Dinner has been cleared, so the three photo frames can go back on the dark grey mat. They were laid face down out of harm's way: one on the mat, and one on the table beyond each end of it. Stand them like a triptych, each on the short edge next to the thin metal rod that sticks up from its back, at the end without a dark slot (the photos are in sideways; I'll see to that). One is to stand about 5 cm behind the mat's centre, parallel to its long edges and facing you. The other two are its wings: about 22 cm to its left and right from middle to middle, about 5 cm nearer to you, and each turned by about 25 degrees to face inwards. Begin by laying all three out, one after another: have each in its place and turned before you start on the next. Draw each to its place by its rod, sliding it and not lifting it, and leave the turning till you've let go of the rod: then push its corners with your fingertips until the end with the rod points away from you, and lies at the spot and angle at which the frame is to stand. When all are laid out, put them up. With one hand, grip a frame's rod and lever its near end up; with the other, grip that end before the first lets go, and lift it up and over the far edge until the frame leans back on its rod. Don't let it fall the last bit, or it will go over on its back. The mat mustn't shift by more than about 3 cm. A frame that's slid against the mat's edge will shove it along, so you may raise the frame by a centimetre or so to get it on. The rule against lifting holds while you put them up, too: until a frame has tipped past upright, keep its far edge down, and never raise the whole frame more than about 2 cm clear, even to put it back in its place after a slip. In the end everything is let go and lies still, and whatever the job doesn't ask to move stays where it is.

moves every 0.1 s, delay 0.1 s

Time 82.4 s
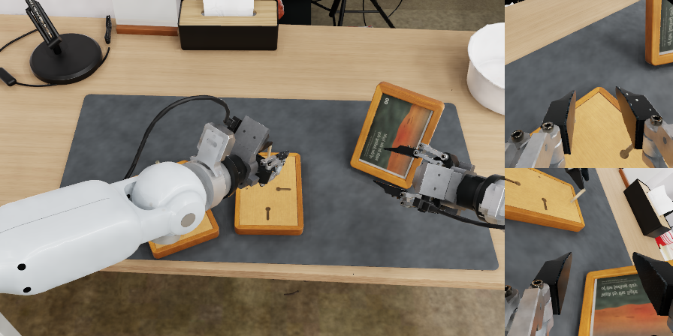C553 R554682389435540565530435570055e638624262 L517692407554549569577504437038e406627306

R473514482514492495500e500513499 L490501498502497501500
R473515482514492494500e499514500 L489501499503496501500
R482508488508495497500 L492502499502497500500
R484506490507496498500 L494503498501498500500
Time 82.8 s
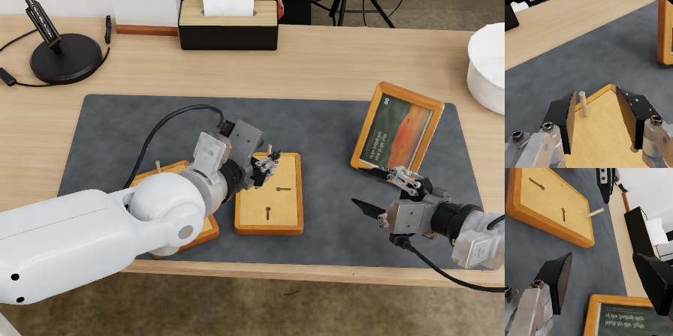C553 R543687383431532565515418556055e638629262 L513692407549546574581507442038e404628304

R484505491510496497500 L492502499501498501500
R481509487508495497500 L491502499502498501500
R488508491504497498500 L494501499
R491506494504497499500 L495503499500498501500
